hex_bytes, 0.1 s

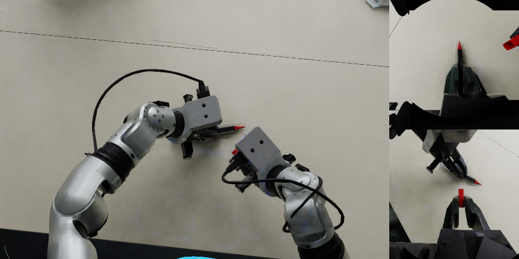R 86 884 232, -48 71 51, 74 0 68, 10. L 38 928 300, 70 71 12, 18 0 -98, 9. Camera 939, 0 95 31, 100 0 0

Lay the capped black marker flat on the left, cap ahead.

80080680385B7FC7A7FFF8238107CD800800800FFF
